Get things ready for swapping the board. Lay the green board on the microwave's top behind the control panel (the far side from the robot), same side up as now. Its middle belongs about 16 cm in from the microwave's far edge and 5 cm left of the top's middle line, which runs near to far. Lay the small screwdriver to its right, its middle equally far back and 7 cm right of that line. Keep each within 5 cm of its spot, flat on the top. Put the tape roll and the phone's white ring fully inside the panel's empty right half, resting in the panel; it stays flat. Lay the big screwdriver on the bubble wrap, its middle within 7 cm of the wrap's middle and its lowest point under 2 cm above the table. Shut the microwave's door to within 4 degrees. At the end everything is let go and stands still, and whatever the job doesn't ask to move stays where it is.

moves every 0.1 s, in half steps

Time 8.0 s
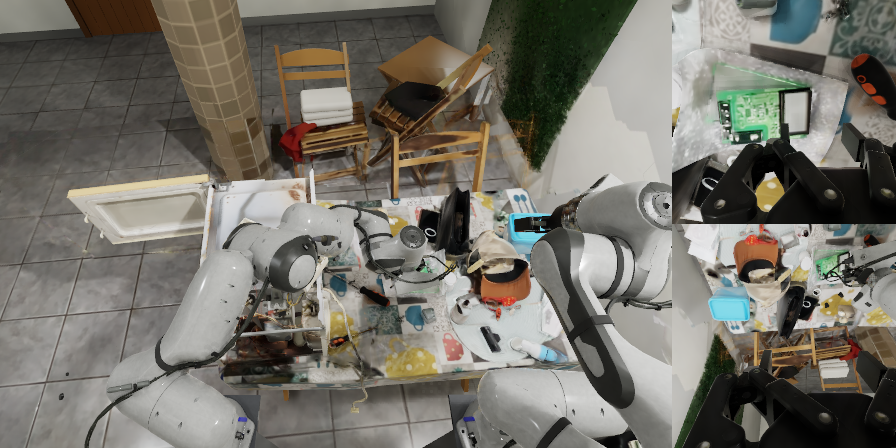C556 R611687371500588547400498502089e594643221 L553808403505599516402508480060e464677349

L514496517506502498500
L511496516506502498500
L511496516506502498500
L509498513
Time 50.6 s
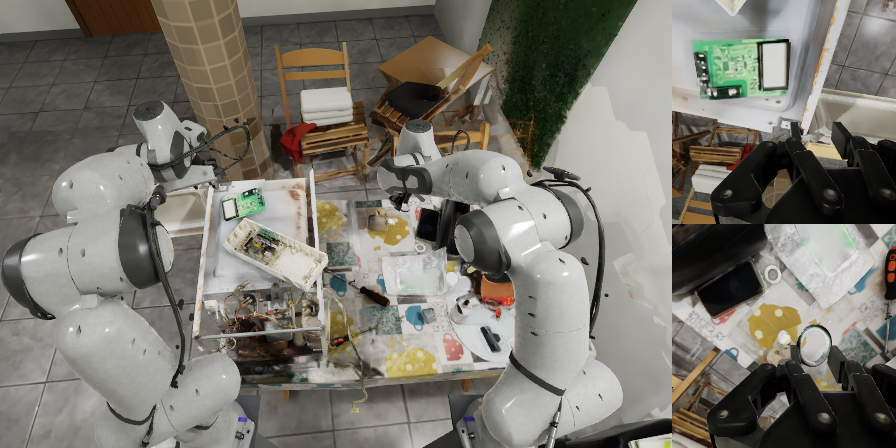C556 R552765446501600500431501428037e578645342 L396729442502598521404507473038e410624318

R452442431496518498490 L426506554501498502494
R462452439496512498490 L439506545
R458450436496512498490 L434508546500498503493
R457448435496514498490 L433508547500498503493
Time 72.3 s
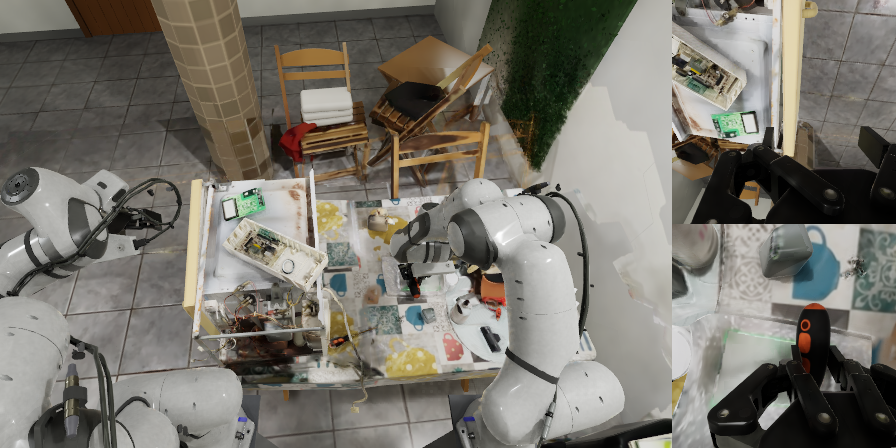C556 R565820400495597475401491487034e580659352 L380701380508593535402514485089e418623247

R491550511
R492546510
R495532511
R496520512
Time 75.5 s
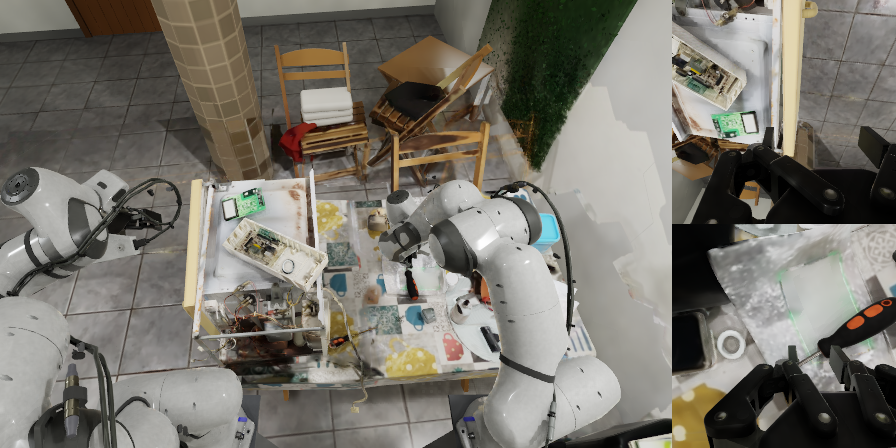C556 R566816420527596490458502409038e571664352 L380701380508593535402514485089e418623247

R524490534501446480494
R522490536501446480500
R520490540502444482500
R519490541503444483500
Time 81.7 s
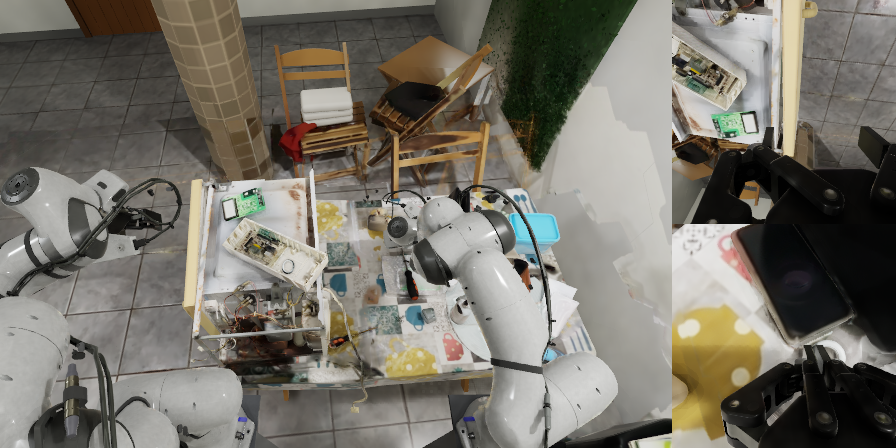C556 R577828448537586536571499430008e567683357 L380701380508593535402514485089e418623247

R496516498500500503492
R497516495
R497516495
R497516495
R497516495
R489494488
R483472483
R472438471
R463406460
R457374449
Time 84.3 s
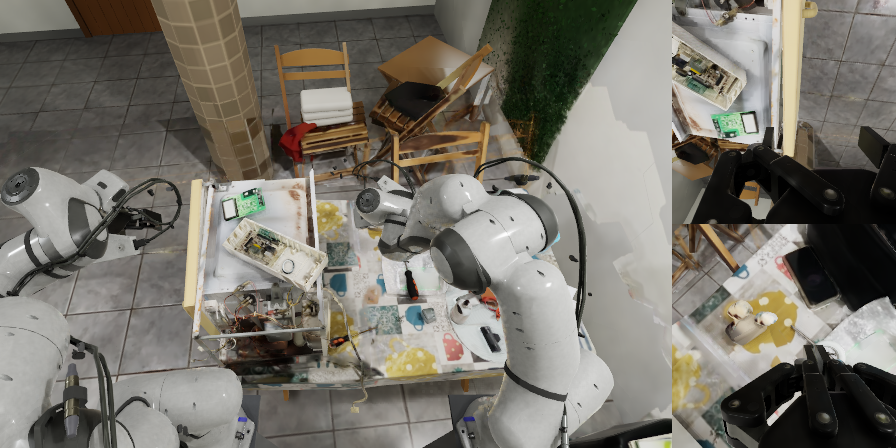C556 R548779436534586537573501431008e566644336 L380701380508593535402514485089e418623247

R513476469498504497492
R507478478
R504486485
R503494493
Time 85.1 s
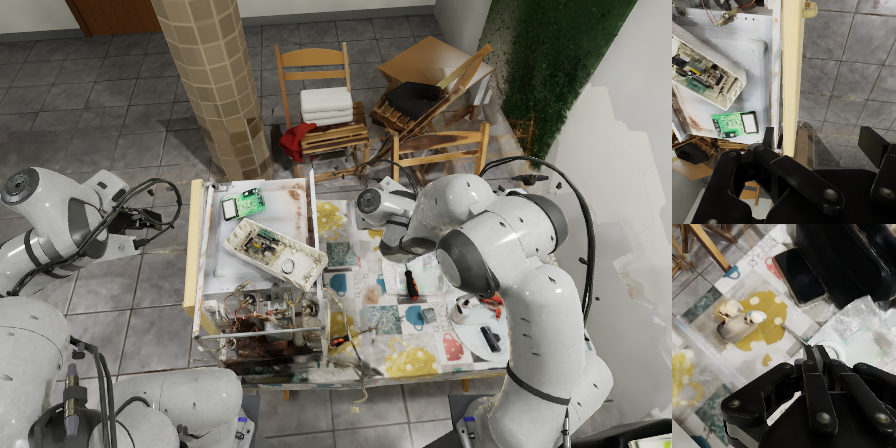C556 R550776432535586536571500430008e567640333 L380701380508593535402514485089e418623247

R497506507
R496506508
R496506508
R497506507
R497506507
R496504508
R496504508
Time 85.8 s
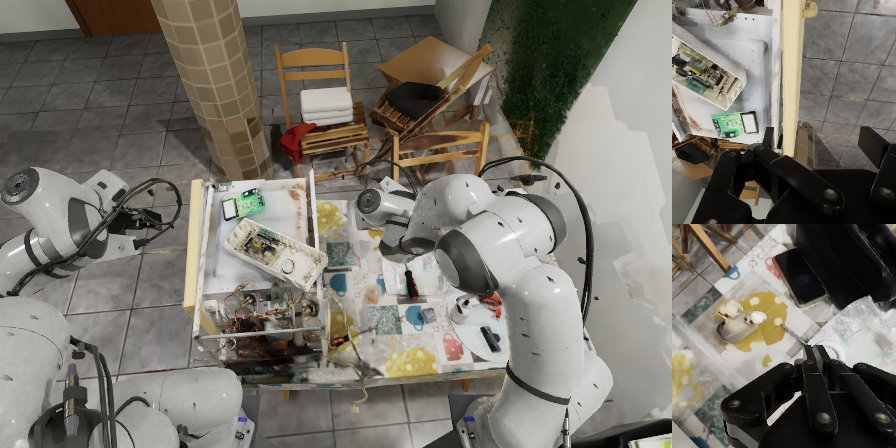C556 R550776433536586536571499430008e567641334 L380701380508593535402514485089e418623247

R496502505
hold
hold
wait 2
R482482488500504500492
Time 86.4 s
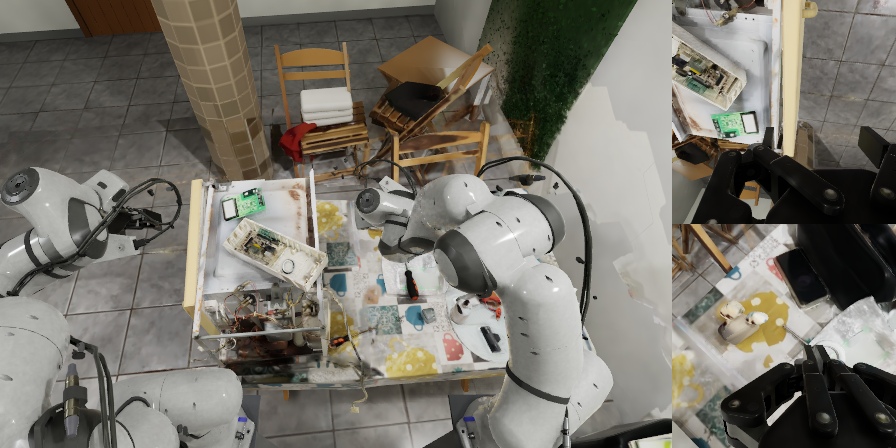C556 R550776433536586536571500430008e566641334 L380701380508593535402514485089e418623247

R466466475498508501492
R440436456498514501492
R423410439496518501492
R413388427496522501492
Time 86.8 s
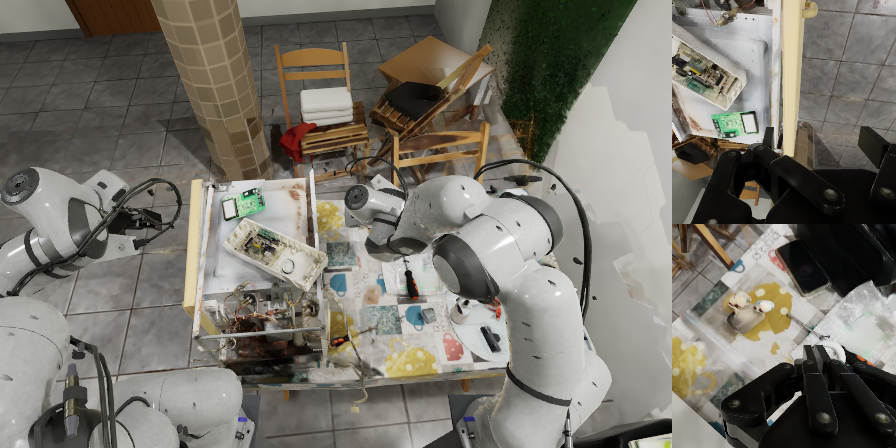C556 R542773430535587534568500427008e565640331 L380701380508593535402514485089e418623247

R411378421496524501492
R414378419497526502492
R417384416497528502492
R418390418495532503492
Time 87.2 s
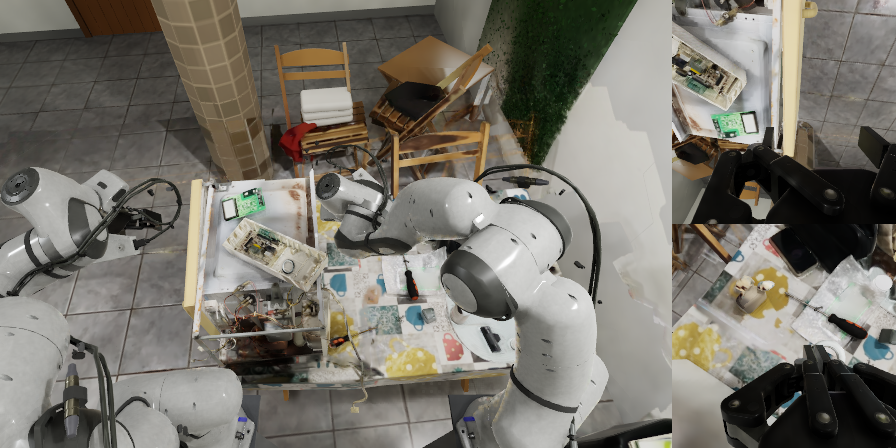C556 R523755418537589527559500419008e564633322 L380701380508593535402514485089e418623247

R417396419494532502492
R413400421494532502492
R412402422496530501492
R420416431497526500492
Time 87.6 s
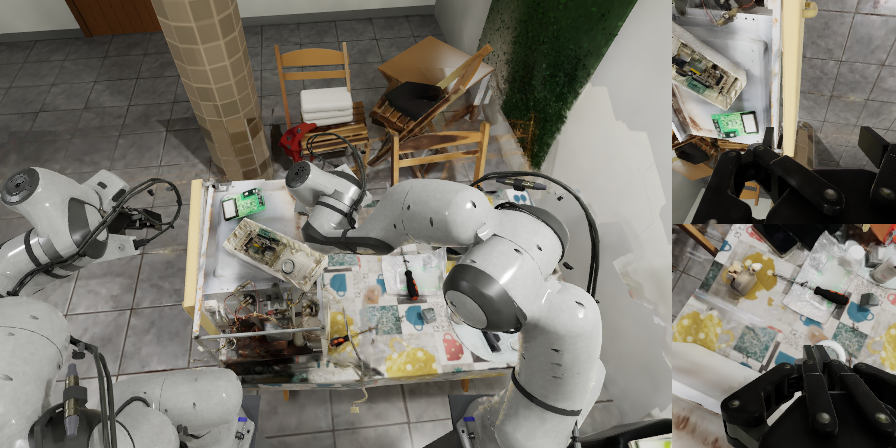C556 R508741407537591519547499412008e562631317 L380701380508593535402514485089e418623247

R431428439499520498492
R438438446499518498492
R462456463499514498492
R459464463499514498492
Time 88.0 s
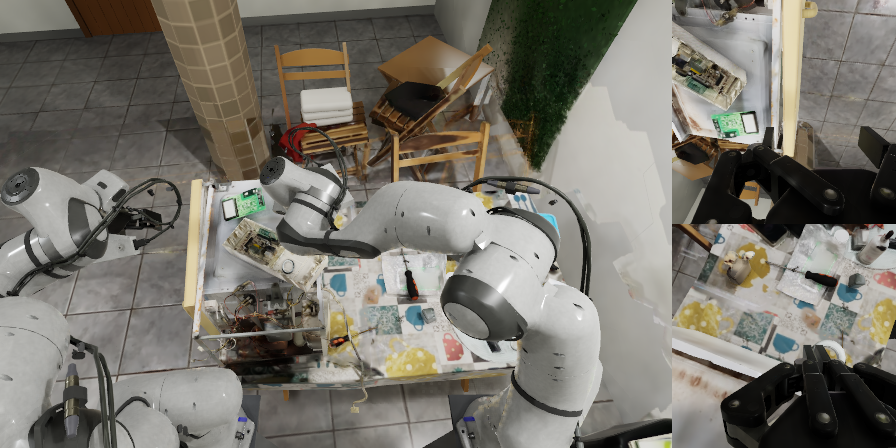C556 R497733399537591516542499409008e560631315 L380701380508593535402514485089e418623247

R453470460499516498492
R440472452498518497492
R452478463498514497492
R447486462498516497492
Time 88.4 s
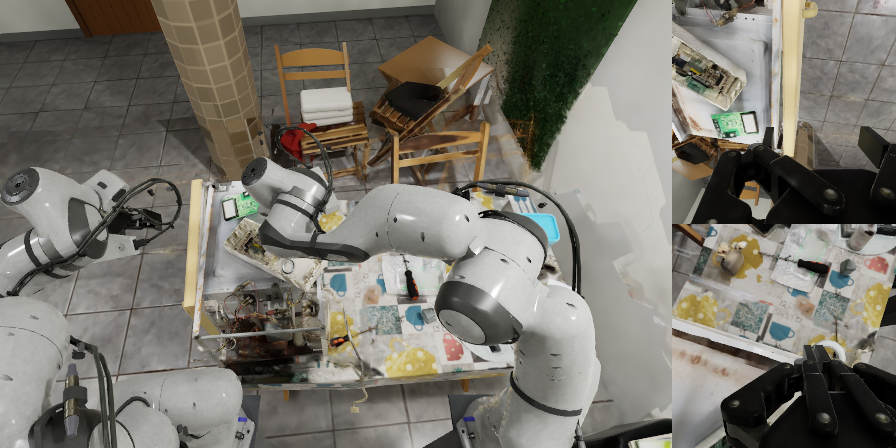C556 R489729392537592513537498407008e557633314 L380701380508593535402514485089e418623247

R443494460497520500492
R434496454497524500492
R453496467499518498492
R459520473499514496492
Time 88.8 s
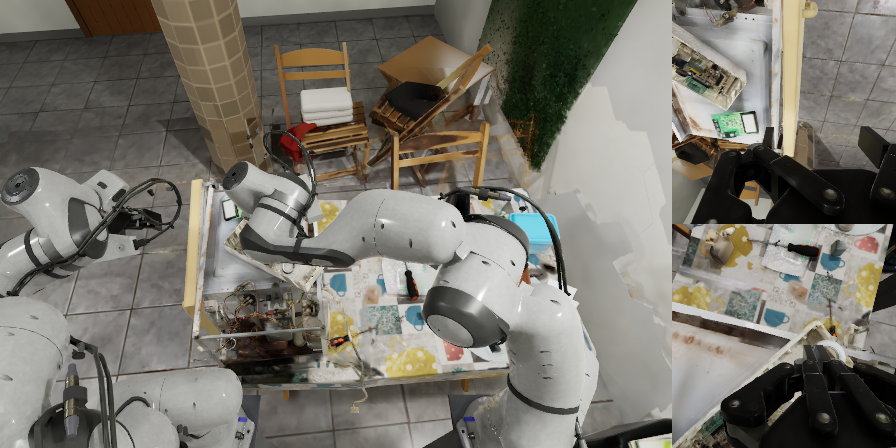C556 R479729386536593510531498405008e552636315 L380701380508593535402514485089e418623247

R465542474499512496492
R475542481499510496492
R486558488499508496492
R496568498500506497492
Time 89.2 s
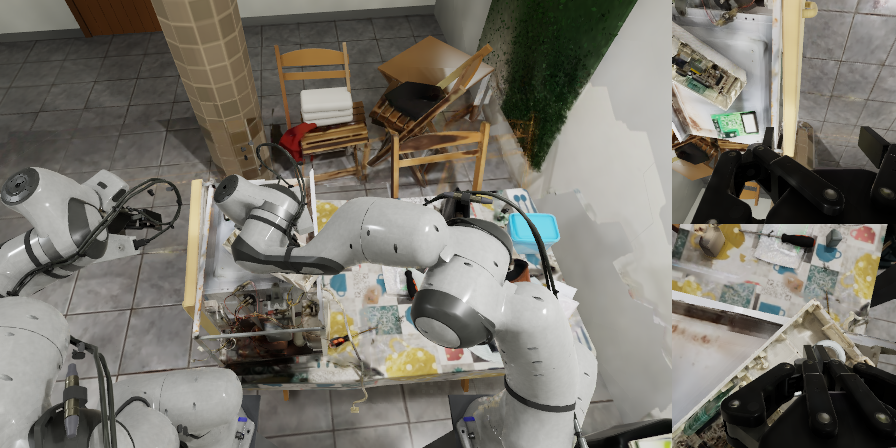C556 R475737382538592508529496404008e548640316 L380701380508593535402514485089e418623247

R501568502502506499492
R503564505
R505550504
R508536504
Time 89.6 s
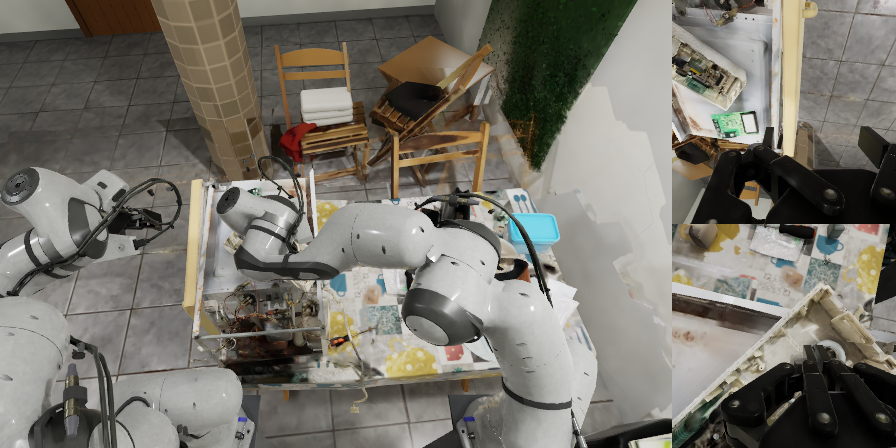C556 R474746382538592507528495404008e546644318 L380701380508593535402514485089e418623247

R509518506
R510506508
R510500508
R512498506
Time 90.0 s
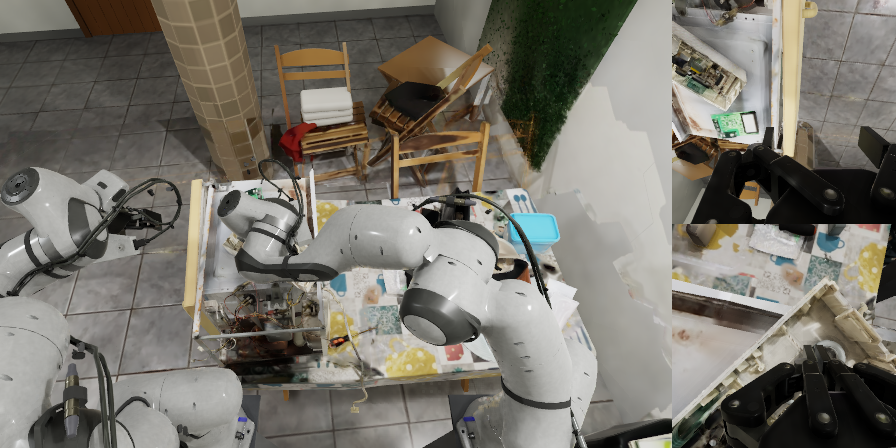C556 R474749382538592506528495404008e545644318 L380701380508593535402514485089e418623247

R512498506504504499514
R512496506504502499513
R511496505503500500513
R508494501503500500505
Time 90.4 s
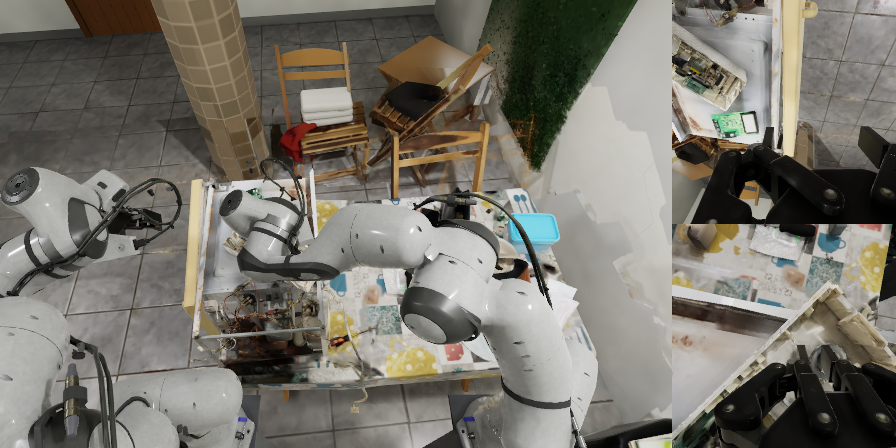C556 R475750383538592507527496404021e545644319 L380701380508593535402514485089e418623247

R505474497
R502456496
R502426496
R507404495
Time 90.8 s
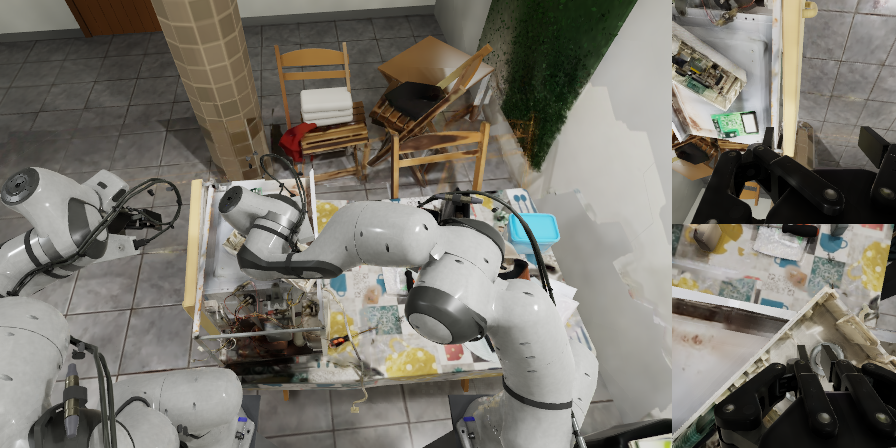C556 R475744384537593509526499404021e548641318 L380701380508593535402514485089e418623247

R544398486493498507500
R576400476487498516500
R601428466483496521506
R611456459482494527506
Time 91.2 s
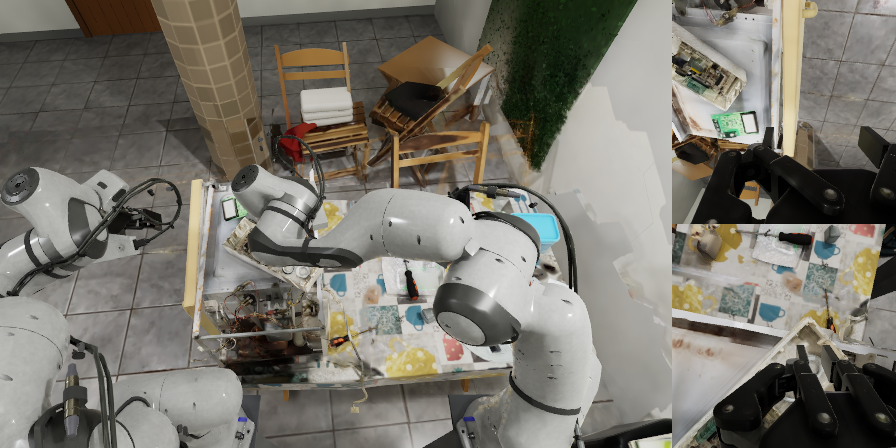C556 R483731383530595506526498403025e557632314 L380701380508593535402514485089e418623247

R611476452482494530505
R583490454486494522500
R572514457487494524500
R563534461488492525500
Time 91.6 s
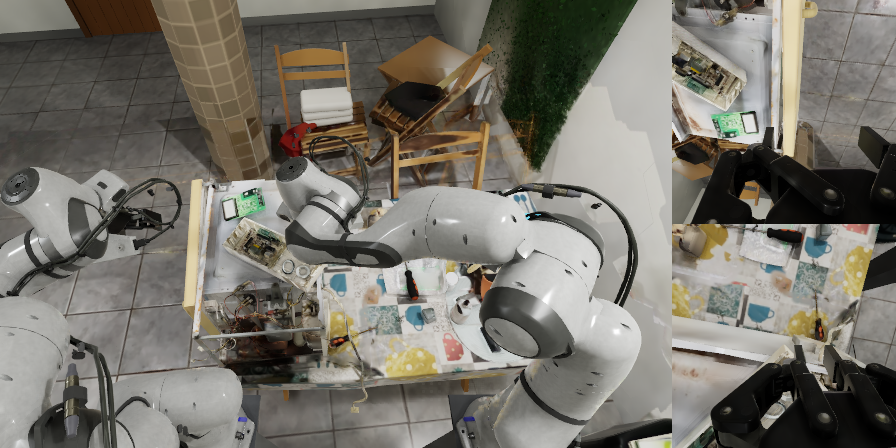C556 R496730379520598501527496404028e571623306 L380701380508593535402514485089e418623247

R560546463487492526500
R560558470484492533507
R555562474483494539507
R543552482485494535505
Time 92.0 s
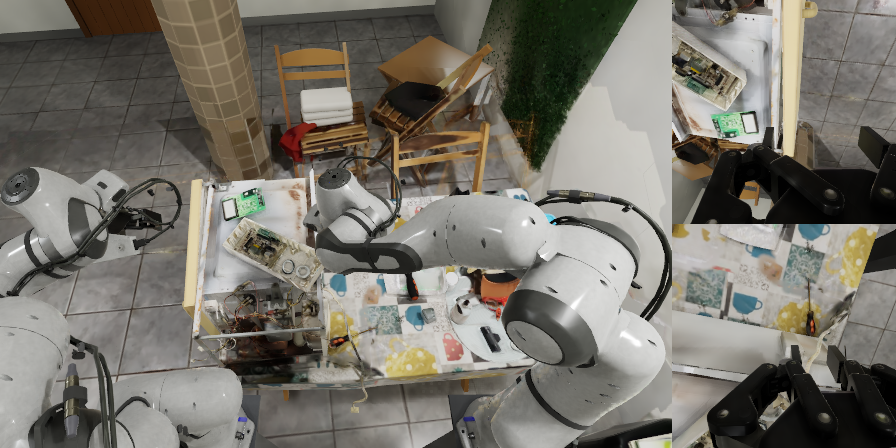C556 R505741375505600494529493405035e577620303 L380701380508593535402514485089e418623247

R539554485487494534500
R530558487488494535500
R528566488487492538500
R518544495491494528500
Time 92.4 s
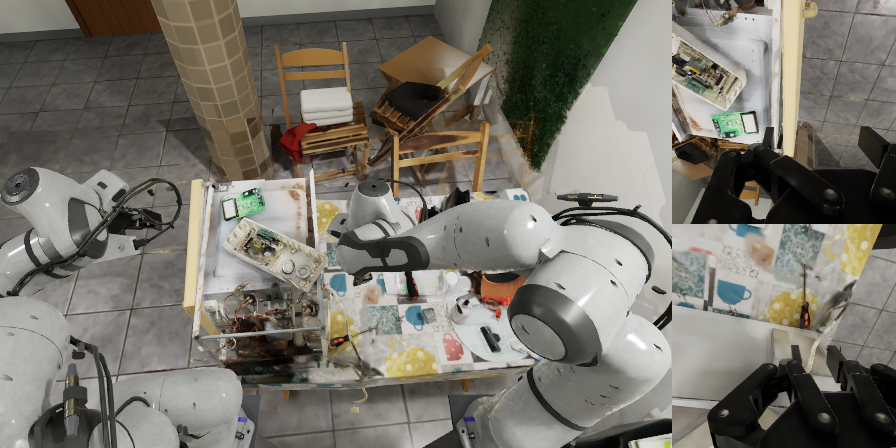C556 R511752371490599487531491405034e579620303 L380701380508593535402514485089e418623247

R517548500491494526508
R509556503492494527508
R509574503492494530506
R506564508493494525500
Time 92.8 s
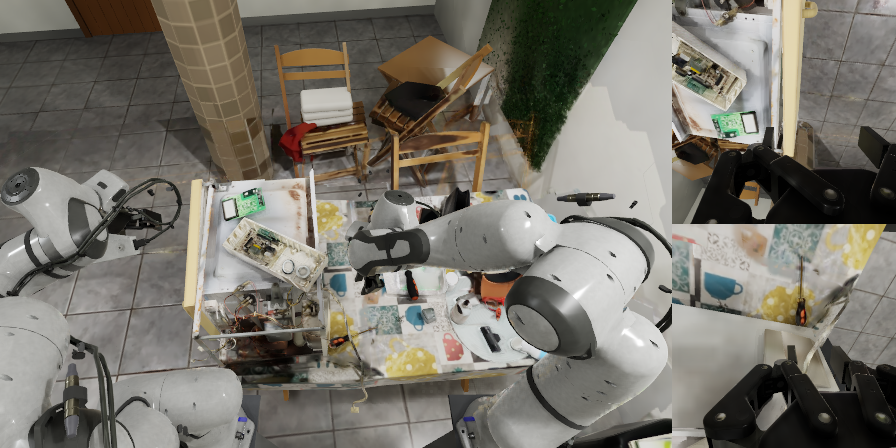C556 R516761369479596483533490406043e579620306 L380701380508593535402514485089e418623247

R507572510493494525500
R502574510492494527500
R501582509492494530500
R498568514494494526500
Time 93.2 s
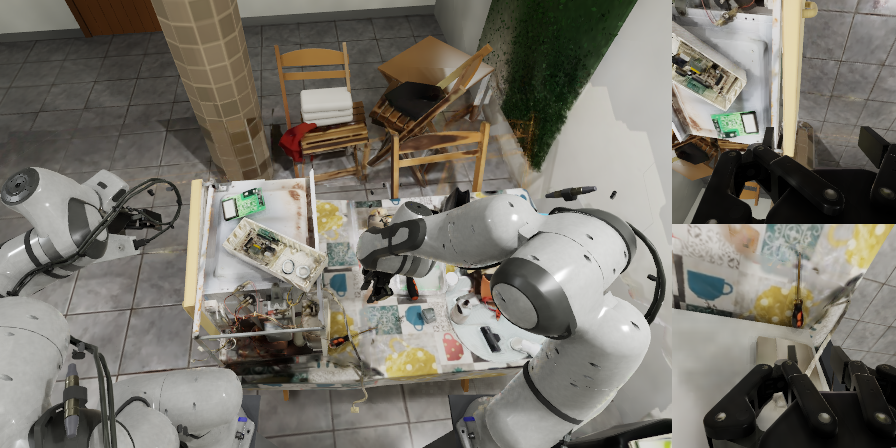C556 R520772367469592478535489407042e578624313 L380701380508593535402514485089e418623247

R495572513494494526507
R492576513493494529507
R488586514493496532506
R485570520495496528500
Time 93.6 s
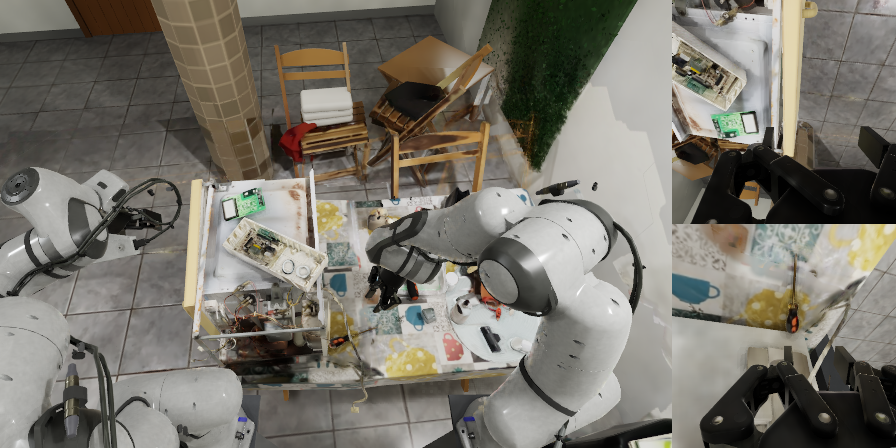C556 R524782365460588473537489408049e577629323 L380701380508593535402514485089e418623247

R475576520495496528500
R464580518495496528500
R456590511495496531500
R459574514496498525500
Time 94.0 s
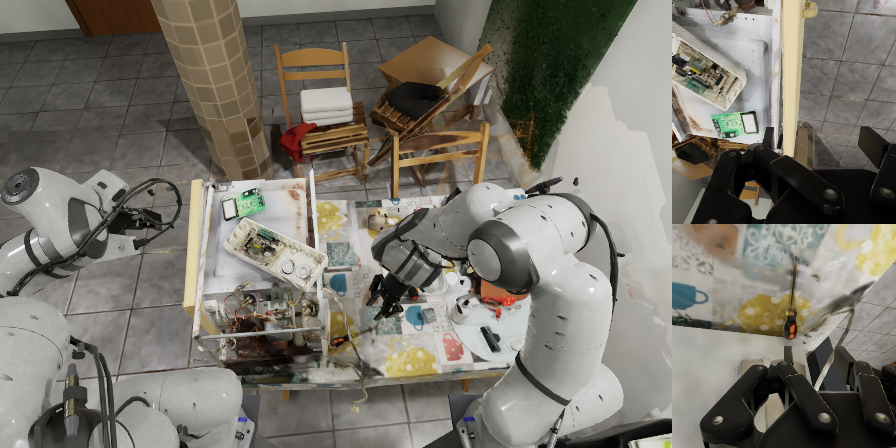C556 R524793363453583470539489409049e577636333 L380701380508593535402514485089e418623247

R450578513499498520500
R443574513501500516500
R438572512504500512500
R442570511504500509500
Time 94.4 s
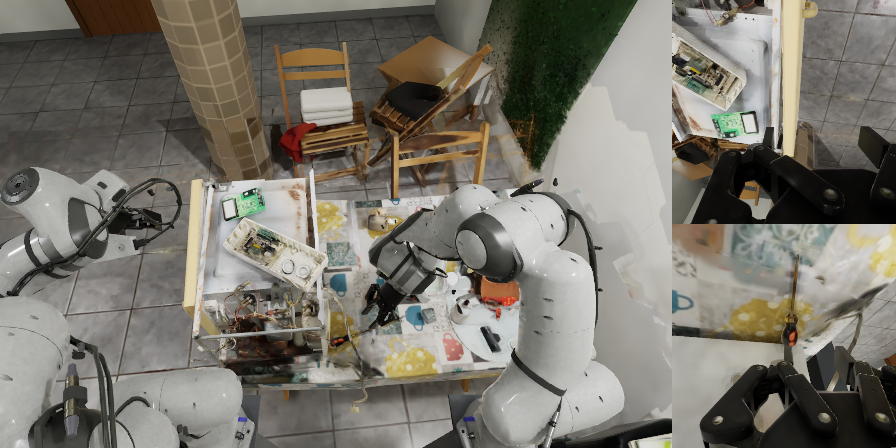C556 R521803360450580468540488409049e576644341 L380701380508593535402514485089e418623247

R451554517504500509500e500560549
R455546519504500509500e504556544
R459538521504500509500
R462536522504500509500
